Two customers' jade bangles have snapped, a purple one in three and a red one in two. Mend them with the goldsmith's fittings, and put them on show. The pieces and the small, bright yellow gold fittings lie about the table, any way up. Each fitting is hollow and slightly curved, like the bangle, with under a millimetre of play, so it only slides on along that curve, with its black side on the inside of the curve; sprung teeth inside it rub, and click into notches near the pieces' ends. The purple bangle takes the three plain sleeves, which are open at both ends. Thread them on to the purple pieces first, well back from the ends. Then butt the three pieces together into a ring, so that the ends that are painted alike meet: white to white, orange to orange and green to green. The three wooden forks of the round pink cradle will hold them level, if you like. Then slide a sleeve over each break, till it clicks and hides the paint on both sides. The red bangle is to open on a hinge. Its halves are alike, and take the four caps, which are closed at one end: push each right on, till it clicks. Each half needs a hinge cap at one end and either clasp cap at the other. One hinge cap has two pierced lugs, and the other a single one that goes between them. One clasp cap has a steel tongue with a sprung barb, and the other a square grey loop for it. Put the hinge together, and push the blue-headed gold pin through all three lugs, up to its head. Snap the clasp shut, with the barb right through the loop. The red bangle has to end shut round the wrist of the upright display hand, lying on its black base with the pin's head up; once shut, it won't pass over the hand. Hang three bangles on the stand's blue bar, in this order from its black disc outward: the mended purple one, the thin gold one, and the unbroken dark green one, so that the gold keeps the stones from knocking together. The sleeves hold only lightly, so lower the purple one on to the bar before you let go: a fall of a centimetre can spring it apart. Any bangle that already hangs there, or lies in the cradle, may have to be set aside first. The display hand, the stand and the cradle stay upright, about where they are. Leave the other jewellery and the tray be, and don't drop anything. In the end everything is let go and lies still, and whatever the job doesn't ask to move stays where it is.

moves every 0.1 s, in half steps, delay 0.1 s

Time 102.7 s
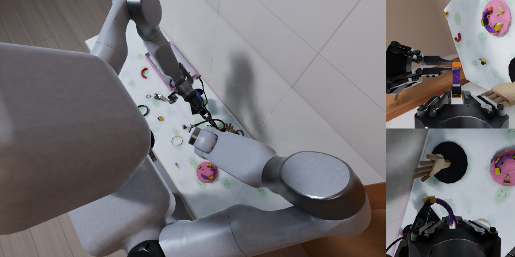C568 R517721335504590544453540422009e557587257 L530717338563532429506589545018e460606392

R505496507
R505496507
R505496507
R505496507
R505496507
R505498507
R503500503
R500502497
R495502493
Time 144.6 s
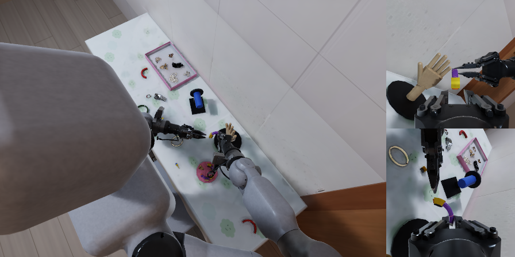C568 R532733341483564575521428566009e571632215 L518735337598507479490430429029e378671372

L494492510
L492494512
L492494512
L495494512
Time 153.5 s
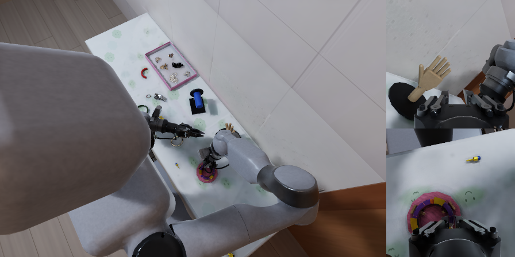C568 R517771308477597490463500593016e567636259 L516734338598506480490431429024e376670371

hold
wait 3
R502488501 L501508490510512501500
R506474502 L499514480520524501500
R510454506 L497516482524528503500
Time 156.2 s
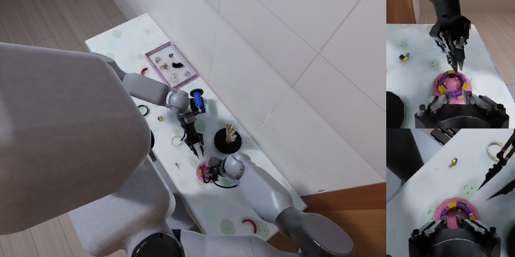C568 R518760297467594511528499596016e572630228 L512754313529567431410495457023e407675385

R500500482499522504500 L498512472523532501500
R496502483499520504500 L498512472523530501500
R497502485500520503500 L498512472523530501500
R496502486500520503500 L497512473523530501500
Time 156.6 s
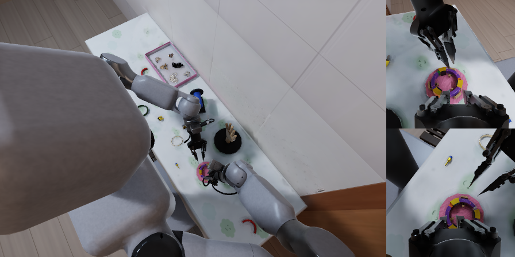C568 R519760293467593515542500591016e572630221 L512758309514579440403499477023e419677386

R496504489500516503500e499494486 L497512476520526501500
R495504493500510503500e500490500 L496508480513518501500
R500506494 L496508486507512501500
R498506499 L495510490504508501500
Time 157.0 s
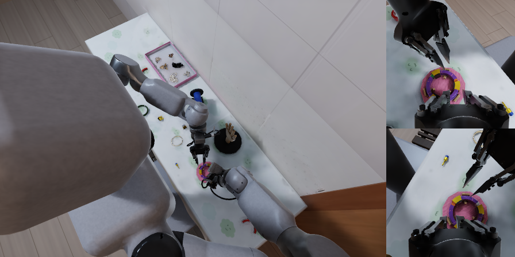C568 R518761292467593518550501587016e571630218 L512760305506585447400501490023e428678386

R499506502 L497512495503504503500
R497506500 L495512496503504503500
R497506500 L495512496
R498506499e501490517 L495512496504504501500
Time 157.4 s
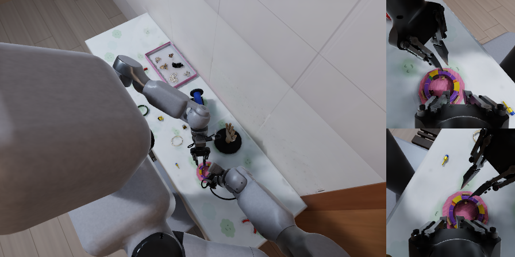C568 R518762292467593518550501587016e572630219 L512762304504585448400501493023e431679385

R498506499500502500500e503488518 L495510496
L495504496
L497504500
hold
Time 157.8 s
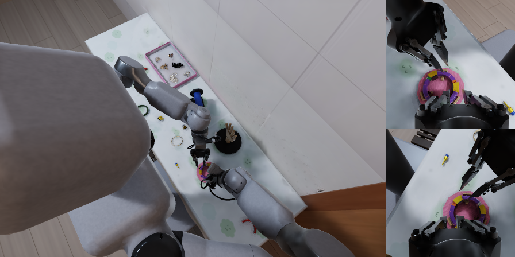C568 R518763292467593518550501586016e572630222 L512763304503586450400501494023e432680385

hold
hold
L496502499
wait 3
R495510503500500500505 L498508496
R492520506500502500505 L499516492500498500500
R490524505 L499520489
R492520506 L498520490
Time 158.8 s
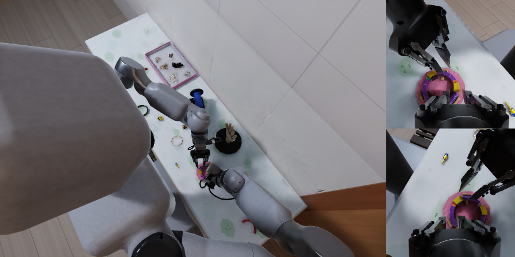C568 R517766292468593518551501586020e572631224 L512765302504586450400501494023e432681384

R493516505e502500528 L499516492
R496508505e502492528 L500510494
R500506500 L498508496
R500508503 L501508496
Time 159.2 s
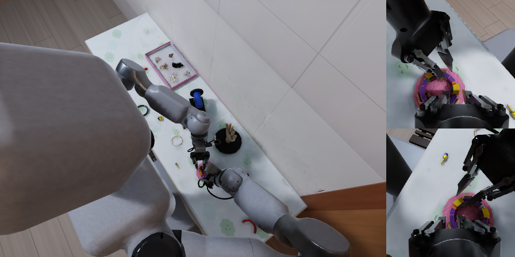C568 R516768293468593519551500586021e572632227 L512767301504586450400501494023e433682383

R496512502 L500510494
R494512500 L500510494
R494510500e500496524 L498510496
R496506502e501490527 L498506496
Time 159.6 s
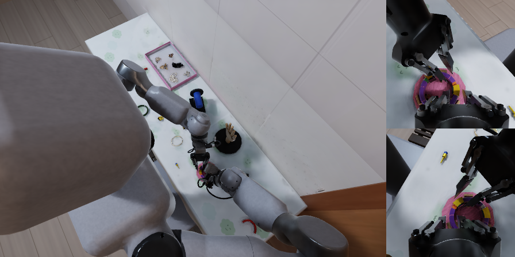C568 R515771294467593519551501586021e572633229 L512769300504586450400500494023e433683383

L500504497
hold
hold
hold
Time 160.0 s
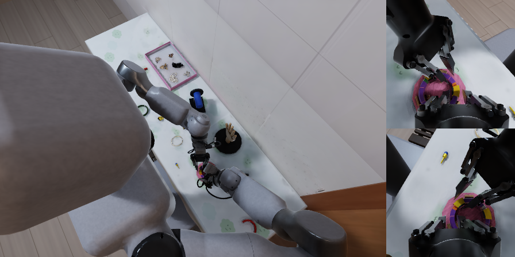C568 R515771294468593519551501586021e572632232 L512769300504586450400500494023e433683382

R502500501500500500480 L500502500500498500477
R500500500500500500480 L500502500500498500477
R500500500500500500489 L499500502500500500486
R500500500500500500492 L499500502500500500486
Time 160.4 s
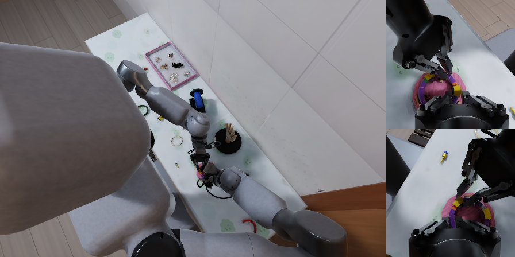C568 R515771294468593519551501586009e572631232 L512770300504586450400501493015e433683382

R500500500500500500492 L499500502500500500486
R500500500500500500492
R500498500 L499498502
R500496500 L500496500
R500496500 L500494500
L500492500
Re501490511 L500492500
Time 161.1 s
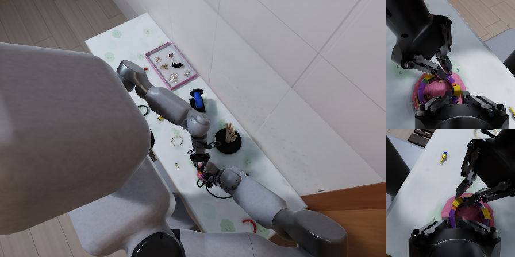C568 R515770294468593519551500586009e572631232 L512769300504586450400500493015e433683382

Re501490511 L500494500
L502496501
L502496501
L502496501
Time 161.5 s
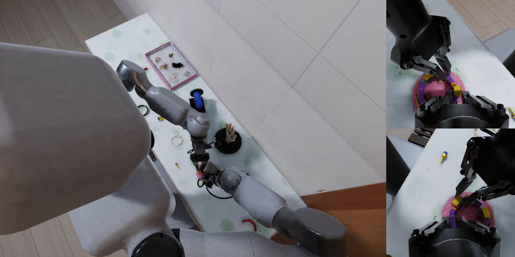C568 R515770294468593519551501586009e572630233 L512769300504586450400500493015e433683382

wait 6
L501500498
L504500498499502502490
L504500495499492502490
L505502494500480500490
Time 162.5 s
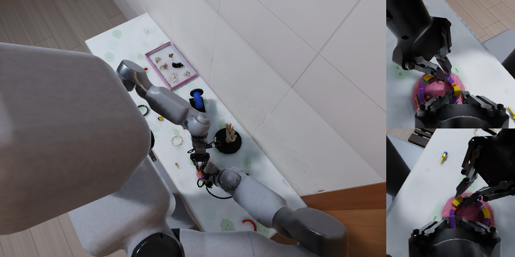C568 R515770294468593519551501586009e572630233 L513768300504586450400500491015e432683382

L499502489500478500490
L498500487500478500490
L501498487498486499490
L501498487
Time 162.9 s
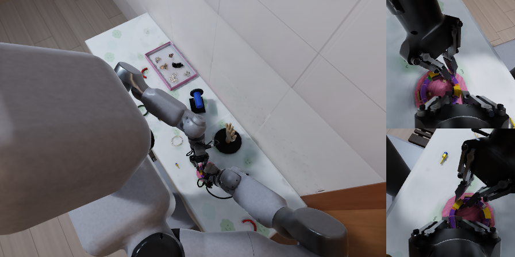C568 R515770294468593519551501586009e572630233 L513769299512587452403500476015e429685381

L503498487
L505498485498498499490
L505498485
L503496487
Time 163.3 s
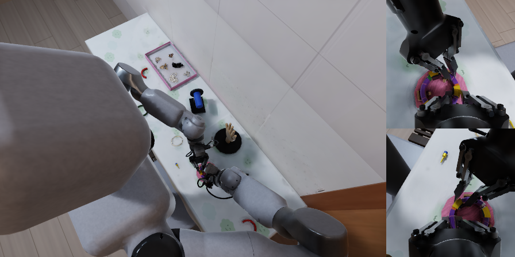C568 R515771293468593518551501586009e572630233 L513769299512587452403500475015e428685381

L503496487
L503496487
L503496487
L503496487
L503496487
L503496487
L501494493498514499490
L497494497498524499490
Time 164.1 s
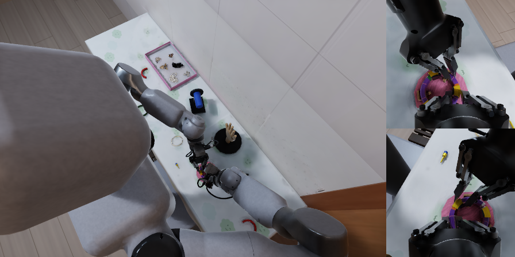C568 R515770294467593518551501586009e572630233 L512769298510587451402500479015e429685381

L500496503498518499490
R503502497 L504498498498498499490
R504502495 L504500493500484500490
R503502497 L502498491500486500490
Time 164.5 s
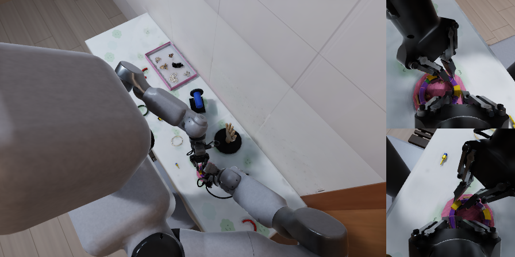C568 R515770294468593519551500586009e572630233 L513769299510587451402500480015e430684382

L504498490498492499490
L504498490
L505498488498496499490
L505496488
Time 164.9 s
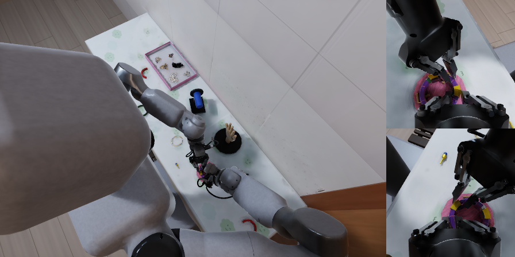C568 R515770294468593519551500586009e572630233 L513769298512587452403500475015e428685381

L506496487
L505496488
L505496488
L504496490
